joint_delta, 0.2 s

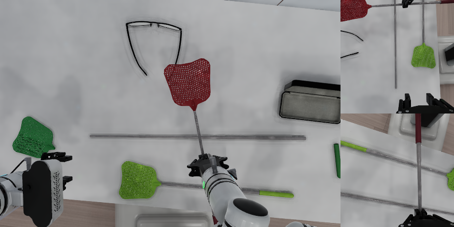R joints 63 94 -137 -92 -118 -82 64, 308 -67 117, 10 8 -99, -21 98 6, 5. L joints -35 -69 108 98 96 90 -131, 298 237 193, 0 -21 -98, -100 0 0, 39. Camera 454 -5 860, -5 2 -100, 1 -100 -2

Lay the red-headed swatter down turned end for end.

R491506516501499486574495 L500500500500500500500501
